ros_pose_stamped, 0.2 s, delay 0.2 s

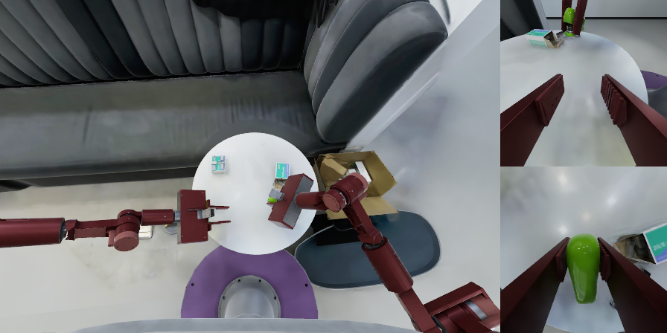R 390 -81 67, 20 37 -91, 89 -46 1, 26. L 340 84 65, 11 -86 -50, -99 -13 0, 41. Base. Head 0 69. Camera 225 0 824, 36 0 -93, 0 -100 0
right_pose: {position: {x: 0.3905, y: -0.0806, z: 0.0669}, orientation: {x: -0.833, y: -0.509, z: -0.186, w: 0.109}}
right_gripper: {position: 0.0263}
left_pose: {position: {x: 0.3397, y: 0.0837, z: 0.0645}, orientation: {x: 0.651, y: -0.572, z: 0.375, w: 0.329}}
left_gripper: {position: 0.0409}
base: {forward: 0.0000, left: 0.0000, turn_left: 0.000}
head: {pan: 0.000, tilt: 1.199}

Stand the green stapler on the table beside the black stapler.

right_pose: {position: {x: 0.4285, y: -0.1501, z: 0.0702}, orientation: {x: -0.930, y: -0.298, z: -0.206, w: 0.064}}
right_gripper: {position: 0.0000}
left_pose: {position: {x: 0.3397, y: 0.0836, z: 0.0644}, orientation: {x: 0.651, y: -0.572, z: 0.375, w: 0.330}}
left_gripper: {position: 0.0401}
